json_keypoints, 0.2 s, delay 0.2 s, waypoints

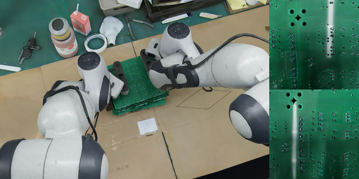R 559 -146 24, 1 7 -100, 100 7 1, 88. L 542 90 21, 0 -8 -100, -100 -3 0, 88. Camera 81 108 1266, 35 -10 -93, -28 -96 0
{"right": {"points": [557.8, -154.5, 144.0, 505.0, -150.2, 23.6, 612.5, -142.2, 25.0]}, "left": {"points": [542.5, 99.3, 140.7, 488.3, 88.1, 21.4, 596.0, 91.5, 20.8]}}

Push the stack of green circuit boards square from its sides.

{"right": {"points": [547.3, -129.9, 145.7, 494.2, -117.9, 26.0, 601.9, -118.4, 26.6]}, "left": {"points": [545.5, 77.5, 142.5, 491.8, 67.5, 22.9, 599.6, 64.2, 23.4]}}
